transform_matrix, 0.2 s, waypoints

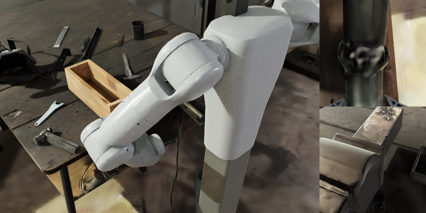R 255 -395 540, 74 33 -58, 40 -92 -1, 81. L 348 146 98, 64 -12 -76, -76 8 -65, 25. Camera -446 660 1107, 60 -51 -62, -65 -76 0
right matrix: 0.538 0.399 0.743 0.255 0.228 -0.917 0.327 -0.395 0.812 -0.007 -0.584 0.540; gripper: 0.081
left matrix: -0.142 -0.758 0.637 0.348 -0.989 0.083 -0.122 0.146 0.039 -0.647 -0.762 0.098; gripper: 0.025

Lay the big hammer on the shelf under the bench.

left matrix: -0.067 -0.713 0.698 0.378 -0.998 0.035 -0.061 0.110 0.019 -0.700 -0.713 0.079; gripper: 0.000
